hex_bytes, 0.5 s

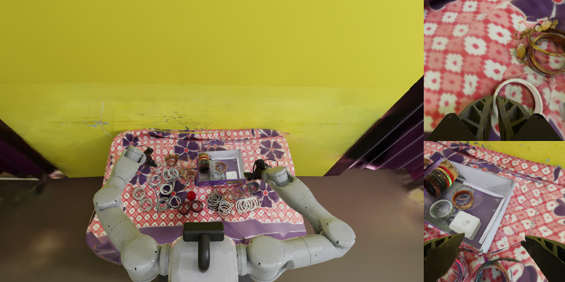R 254 1138 578, -32 76 56, 87 1 49, 79. L -337 1262 691, 22 91 37, 86 0 -51, 3. Camera 1279, 2 83 56, 100 -3 0

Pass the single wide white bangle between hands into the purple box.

9615358638418757120099B18974D979385F8ECFFF
